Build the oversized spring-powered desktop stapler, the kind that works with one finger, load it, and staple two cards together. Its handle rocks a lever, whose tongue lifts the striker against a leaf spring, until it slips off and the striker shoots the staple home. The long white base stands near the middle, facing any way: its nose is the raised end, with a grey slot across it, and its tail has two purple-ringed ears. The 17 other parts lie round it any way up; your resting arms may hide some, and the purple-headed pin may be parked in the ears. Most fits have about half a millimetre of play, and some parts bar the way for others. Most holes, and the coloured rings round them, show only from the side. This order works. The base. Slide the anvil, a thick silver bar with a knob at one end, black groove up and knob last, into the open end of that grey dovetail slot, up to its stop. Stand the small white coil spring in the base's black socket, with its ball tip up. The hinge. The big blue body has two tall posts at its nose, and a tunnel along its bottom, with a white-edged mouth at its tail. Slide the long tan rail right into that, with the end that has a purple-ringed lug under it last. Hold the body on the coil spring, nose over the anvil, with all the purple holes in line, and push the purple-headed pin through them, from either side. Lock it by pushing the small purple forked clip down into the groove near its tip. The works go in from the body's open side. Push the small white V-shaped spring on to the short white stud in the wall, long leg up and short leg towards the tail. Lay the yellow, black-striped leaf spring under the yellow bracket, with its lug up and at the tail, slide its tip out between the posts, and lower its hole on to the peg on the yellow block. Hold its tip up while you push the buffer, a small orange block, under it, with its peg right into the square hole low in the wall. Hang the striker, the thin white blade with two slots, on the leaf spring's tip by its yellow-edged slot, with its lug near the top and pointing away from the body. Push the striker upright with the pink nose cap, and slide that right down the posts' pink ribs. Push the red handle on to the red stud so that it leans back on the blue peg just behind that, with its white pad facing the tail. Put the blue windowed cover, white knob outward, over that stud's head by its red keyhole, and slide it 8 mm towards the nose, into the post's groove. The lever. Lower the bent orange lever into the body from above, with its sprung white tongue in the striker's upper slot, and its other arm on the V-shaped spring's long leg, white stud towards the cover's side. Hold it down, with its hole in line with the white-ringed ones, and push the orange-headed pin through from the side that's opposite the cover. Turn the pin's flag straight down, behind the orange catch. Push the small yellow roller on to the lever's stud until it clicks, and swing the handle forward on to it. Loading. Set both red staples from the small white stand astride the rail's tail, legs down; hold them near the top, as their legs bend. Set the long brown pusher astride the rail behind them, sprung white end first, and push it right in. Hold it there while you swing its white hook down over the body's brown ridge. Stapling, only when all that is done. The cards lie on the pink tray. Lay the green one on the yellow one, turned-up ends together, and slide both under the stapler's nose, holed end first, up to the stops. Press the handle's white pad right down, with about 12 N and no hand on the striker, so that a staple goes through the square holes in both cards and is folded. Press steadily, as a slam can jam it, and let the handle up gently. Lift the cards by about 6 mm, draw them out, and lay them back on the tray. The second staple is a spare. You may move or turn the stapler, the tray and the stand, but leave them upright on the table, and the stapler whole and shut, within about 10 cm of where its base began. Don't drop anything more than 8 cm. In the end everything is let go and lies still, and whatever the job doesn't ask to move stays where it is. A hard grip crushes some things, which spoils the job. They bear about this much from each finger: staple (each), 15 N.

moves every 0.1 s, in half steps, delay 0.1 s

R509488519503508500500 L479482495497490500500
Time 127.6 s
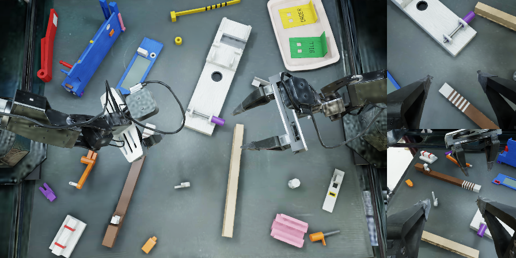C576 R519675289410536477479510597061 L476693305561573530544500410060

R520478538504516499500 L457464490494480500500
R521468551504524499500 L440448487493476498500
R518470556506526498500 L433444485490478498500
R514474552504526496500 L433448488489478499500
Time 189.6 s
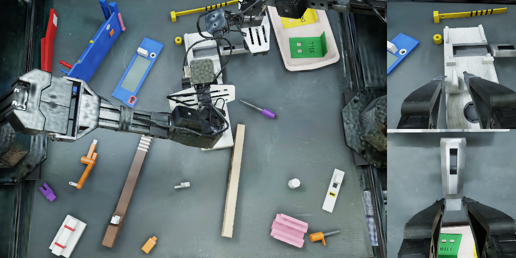C576 R539713357502600500489500599020 L496707337487548587599498516021

L498500507
L498498507
L498496504
hold
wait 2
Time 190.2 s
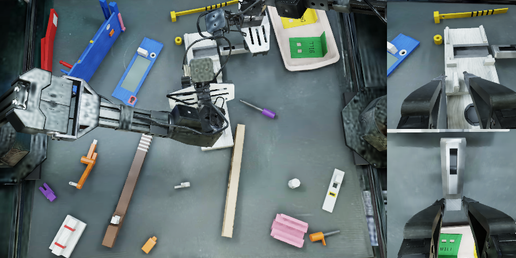C576 R539713357502600500489500599020 L496707338487548587599498516021

hold
L501498501500502500479
L501498499500502500479
L503498500500500500491
L500498500500500500493
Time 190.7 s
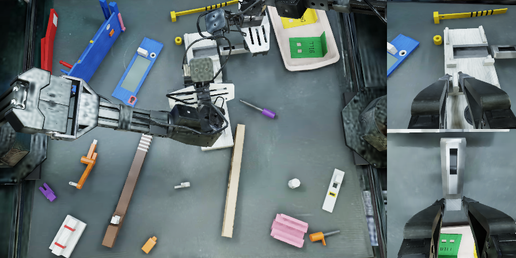C576 R539713357502600500489500599020 L496707338487548587599498516007

L500498500500500500493
L500498500500500500493
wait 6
R496500501502498496490
R493498501502498493490
R494502500502498493490
R499508499500500494490
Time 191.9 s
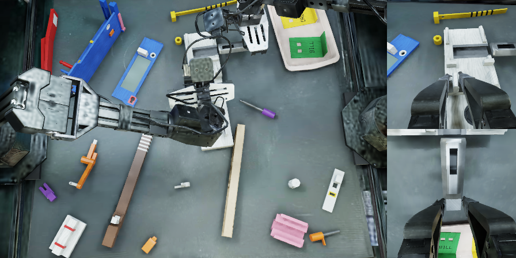C576 R538712357504600501488499599020 L496707338487548587599498516007

R503510497
R504510499
R503510497
R503510497
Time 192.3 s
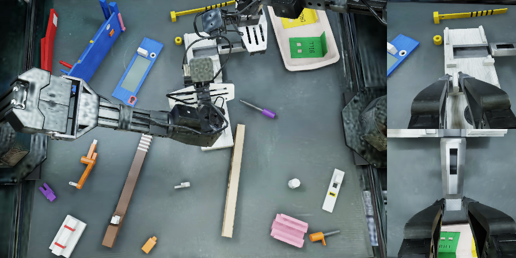C576 R538712357504600502489499599020 L496707338487548587599498516007

R501506499
R501506499
hold
hold
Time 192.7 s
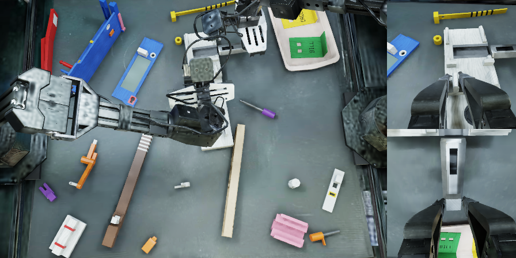C576 R539713357506600501488499599020 L496707338487548587599498515007

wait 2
R499500501
R494500500
R490498498
R490500498
R489500497
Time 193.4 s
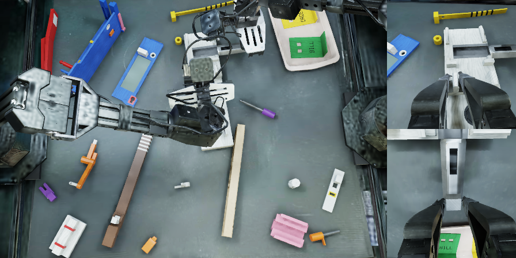C576 R537713357505600501488499599020 L496707338487548587599498516007

R490500498
R493498498
R496498501
hold
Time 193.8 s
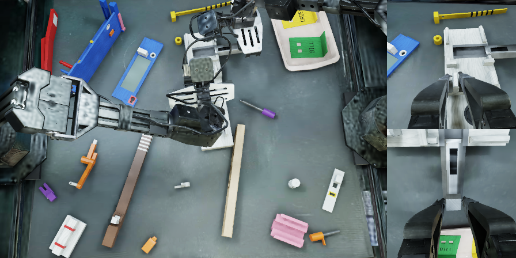C576 R536713356505600501488499599020 L496707338487548587599498516007

hold
R490500498
R482502498497500500490
R482500498
R485500498
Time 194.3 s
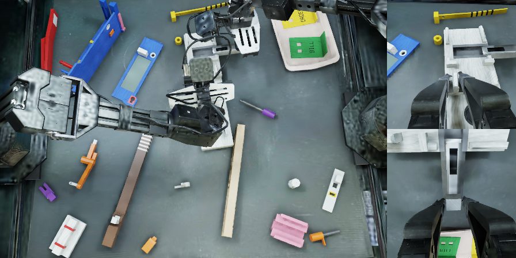C576 R534713356506600501488500599020 L496707338487548587599498516007

R485498498499498499490
R486498499
R489498499
R493500498
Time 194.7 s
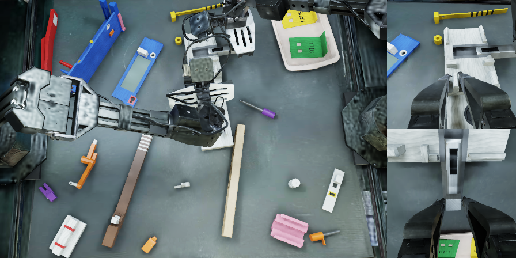C576 R532713356506600500487501599020 L495707338487548587599498516007

R493498498500502503490
R493498498501506504490
R493500498501504504490
R492502497
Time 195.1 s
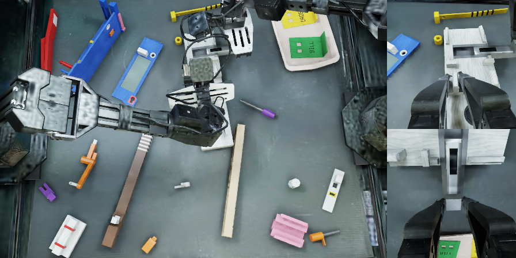C576 R531713356505600500489500599020 L495707338487548587599498516007

R494500500500500500490
R497498500500498497490
R499496501
R500496503500500500490
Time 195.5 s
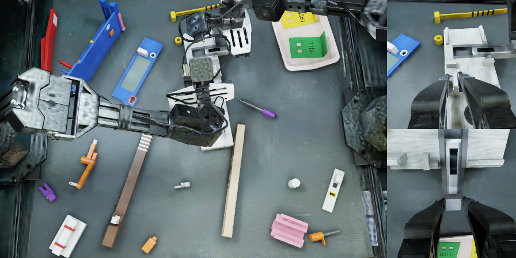C576 R530713356506600500488500599020 L495707338487548587599498516007

hold
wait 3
R486500499
R475500496
R475500496
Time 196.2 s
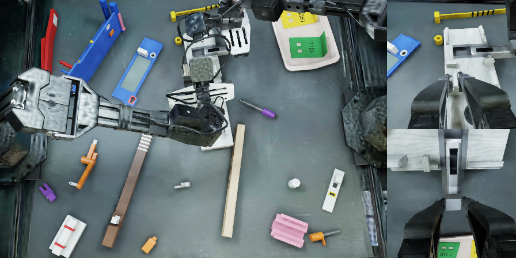C576 R528713355506600500488501599020 L495707338487548587599498516007

R476500497501498499490
R477500499
R479498497500496497490
R485498498
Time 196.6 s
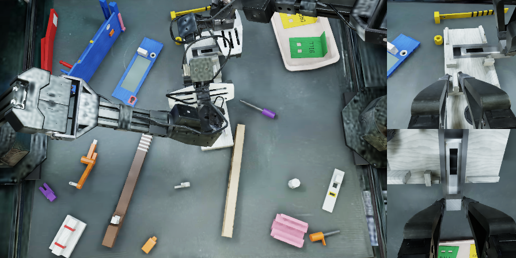C576 R524713355506600500487501599020 L495707338487548587599498516007

R490500498
R488502495500502503490
R485500495501504507490
R485500495501504504490
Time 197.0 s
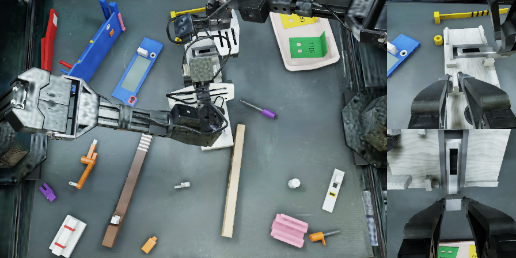C576 R523713355506600500488501599020 L495707338487548587599498516007

R486500496
R487500498500500500490
R489498499501496499490
R490498498501498501490
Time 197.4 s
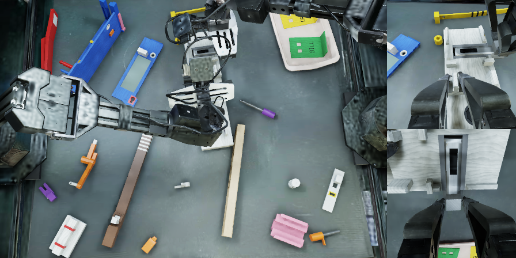C576 R522713355507600500488501599020 L495707338487548587599498516007

R492498500
R496500501
R494498500
R496498501
R494498500
R494498500
R497498500
hold
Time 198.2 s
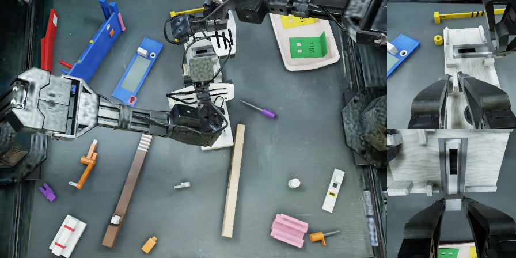C576 R522713355507600500488501599020 L495707338487548587599498516007

hold
R497498500
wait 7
R499498499500502500523
R499500499500500500523
R501500499500500500519
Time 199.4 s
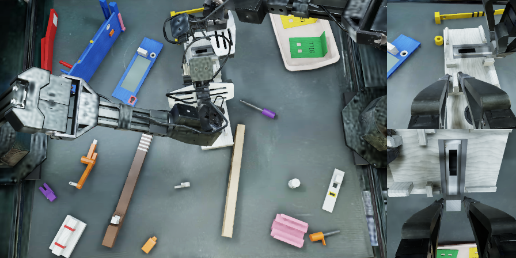C576 R520713354505600501488500599038 L495707338487548587599498516007

R506500500
R506478500
R508458500
R510438502
